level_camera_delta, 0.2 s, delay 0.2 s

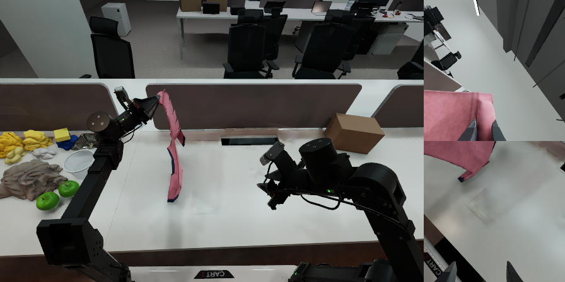R 161 455 293, -50 72 47, 68 0 73, 39. L -170 360 544, 71 -31 63, 8 -85 -51, 12. Camera 856, 2 71 70, 100 -3 0

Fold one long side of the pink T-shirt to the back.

R500500500500500500498 L551548496502498509488
